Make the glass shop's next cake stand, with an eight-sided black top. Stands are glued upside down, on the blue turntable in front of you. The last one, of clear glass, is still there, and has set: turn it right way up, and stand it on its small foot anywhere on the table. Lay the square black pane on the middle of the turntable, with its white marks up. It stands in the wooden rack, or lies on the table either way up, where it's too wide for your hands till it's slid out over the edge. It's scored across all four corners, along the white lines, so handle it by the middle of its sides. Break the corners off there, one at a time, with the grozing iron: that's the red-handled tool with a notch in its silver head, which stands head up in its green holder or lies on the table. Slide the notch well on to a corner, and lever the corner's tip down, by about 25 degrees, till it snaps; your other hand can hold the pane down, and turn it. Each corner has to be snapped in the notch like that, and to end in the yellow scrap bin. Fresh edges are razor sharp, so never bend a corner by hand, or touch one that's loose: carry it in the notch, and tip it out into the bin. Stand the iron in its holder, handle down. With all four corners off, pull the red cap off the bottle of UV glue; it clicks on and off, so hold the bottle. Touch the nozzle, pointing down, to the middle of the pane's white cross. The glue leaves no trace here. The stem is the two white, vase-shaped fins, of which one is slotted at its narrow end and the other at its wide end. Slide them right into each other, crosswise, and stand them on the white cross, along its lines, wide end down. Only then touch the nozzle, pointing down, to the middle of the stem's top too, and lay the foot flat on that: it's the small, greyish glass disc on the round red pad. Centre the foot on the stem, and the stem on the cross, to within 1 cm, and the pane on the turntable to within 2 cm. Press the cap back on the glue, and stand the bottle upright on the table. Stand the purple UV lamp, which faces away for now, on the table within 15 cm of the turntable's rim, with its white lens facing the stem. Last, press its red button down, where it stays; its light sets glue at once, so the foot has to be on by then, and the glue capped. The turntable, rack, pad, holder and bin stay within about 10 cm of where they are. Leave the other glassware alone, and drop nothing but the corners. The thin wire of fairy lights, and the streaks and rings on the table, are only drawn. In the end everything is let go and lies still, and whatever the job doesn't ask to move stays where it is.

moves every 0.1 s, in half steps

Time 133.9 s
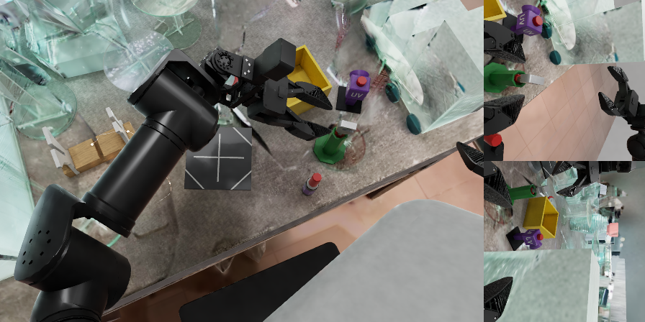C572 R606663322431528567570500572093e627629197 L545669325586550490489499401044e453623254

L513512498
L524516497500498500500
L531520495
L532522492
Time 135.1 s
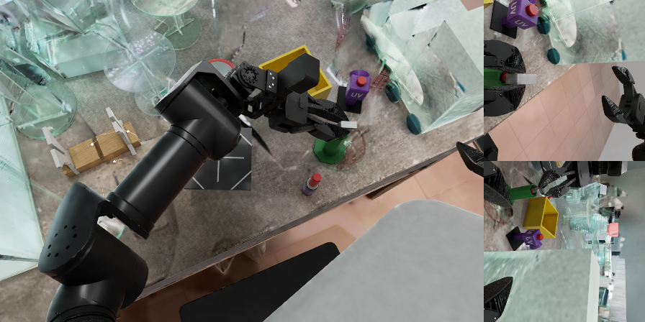C572 R606663322431528567570500572093e627629197 L555675324586550492491499400014e458625255

L499500502500500500486
L500500500500500500487
L500500500500500500487
L500500500500500500487
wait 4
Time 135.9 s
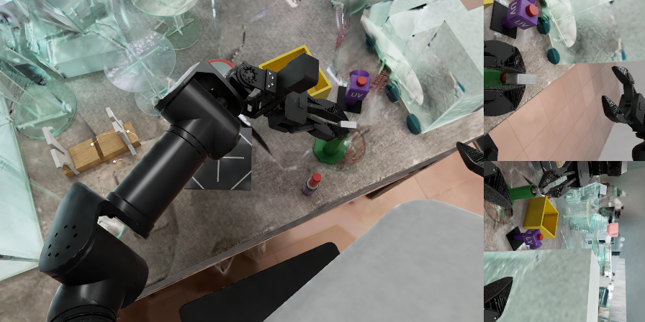C572 R606663322431528567570500572093e627628197 L555675324587549492491499400014e458625255

R487500494492502506460 L500490500
R477500488484506511460 L500480500
R451496476468512521460e518452470 L501466503
R433496465456514530467e525440468 L501460504
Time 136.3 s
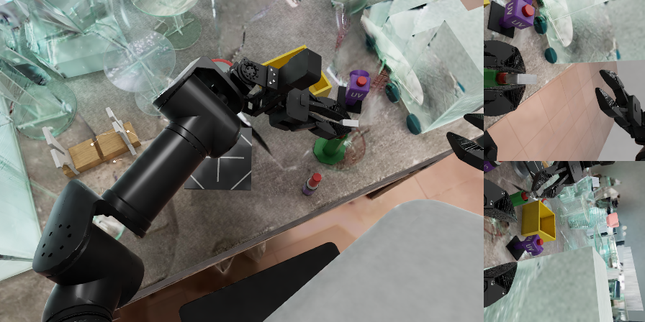C572 R599663320433531567574521564052e628624193 L555671323586550491491499400014e457623255

R418498456451512532483 L499452504
R418498460449516534492 L499446504
R416492466451516534500e515476494 L499442504
R418490473451518532500e519482506 L499442504
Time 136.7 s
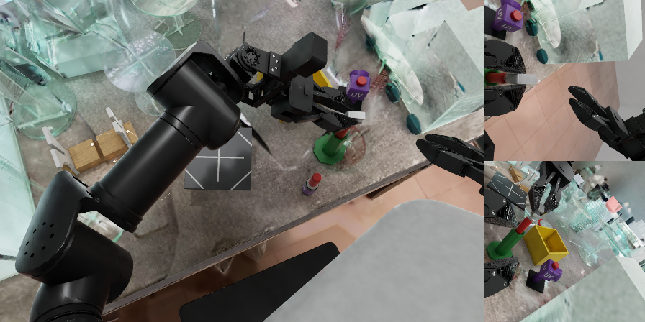C572 R582663312433538563570561538041e630618191 L555661323586550491491499400014e454620256

R415496476450518532500 L499444504
R413494484451518532500 L499444504
R420492495456516530500e518510527 L501444504e484468511
R425494496462514527500e524504529 L498444506e486466512
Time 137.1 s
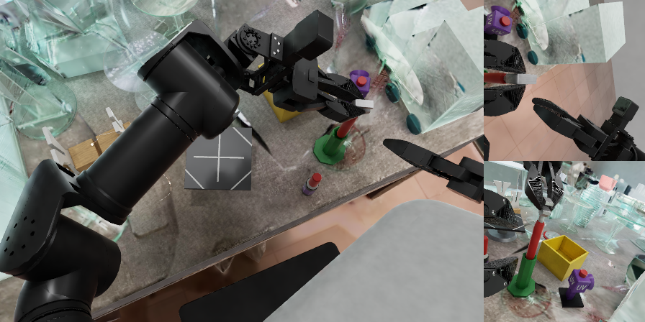C572 R568662310432544559558581507041e632619194 L556651323587549491491499400014e451616258

R445500495471510518500 L474454502496488492490
R460500495481506513500 L454460498489478482490
R466496501484506511500 L423494498478464470490
R464496501484506511500e511506518 L409516495473456460490
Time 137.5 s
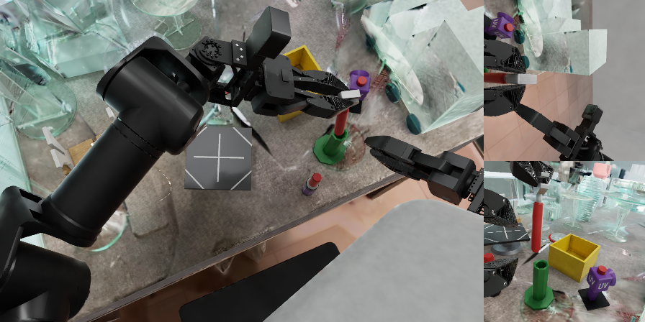C572 R558662310432547556548587486041e634622198 L545644323594533505509488401014e440621247

R442496504471512518500e505518525 L397536493471452459490
R422498502458516524500 L399530492472452457490
R401490501454518531500 L400528490472454457490
R396488504451522532500 L399532492471454459490
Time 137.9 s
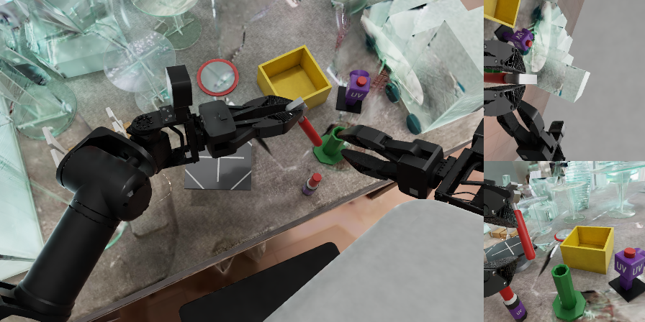C572 R544663312432553551529583452041e630631204 L525650322594507533534462414014e431635222

R389486504451524534500 L399530494471454459490e503552377
R387482505451522534500e429578550 L399530492471454459490e514548380
R388480507451522532500e426572564 L399528492474452458490
R389482504452520531500 L400530490473454460490
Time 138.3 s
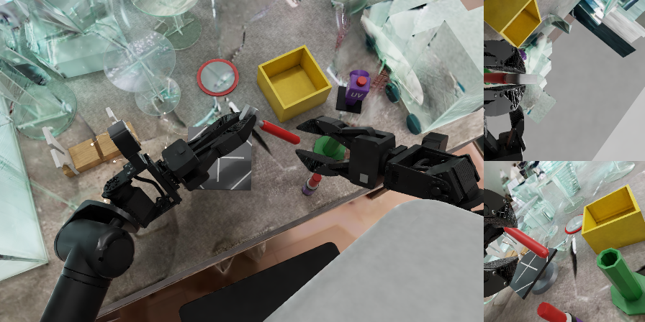C572 R524662314429556543499561421041e614646213 L504655322577490563543434438014e433643200

R406480503462516525500 L421528491477464467490
R423482504470514520500e436536555 L439522493483472475490
R448490506479510514500e474522553 L455512496489478482490
R460490501489504509500 L466510495492484487490
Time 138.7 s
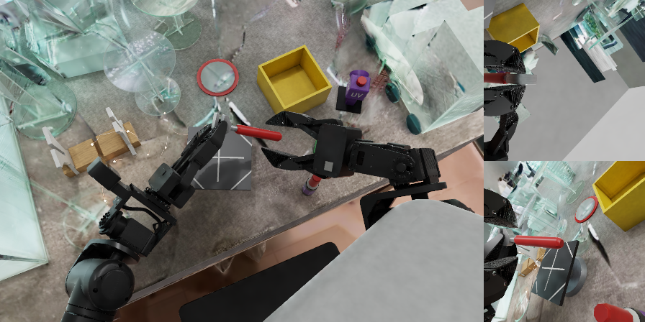C572 R511660314426555539484542411041e601654222 L493659321561486578541421454014e435645189

R482496503494502504500 L482504498496492494490
R492496499e504502512 L494500500
Re510500509 L496498501
hold
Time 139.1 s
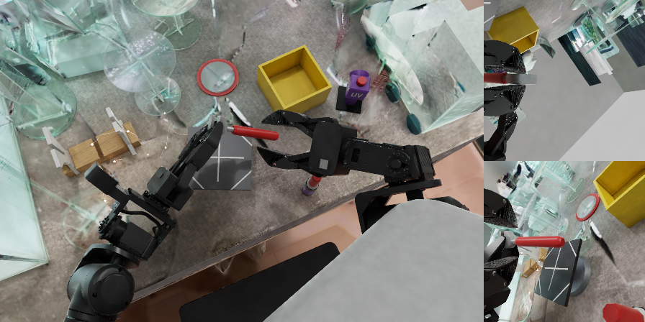C572 R510660315426555539483540410041e600654224 L491660320559487579540420456014e436645187

hold
hold
hold
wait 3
R492506504
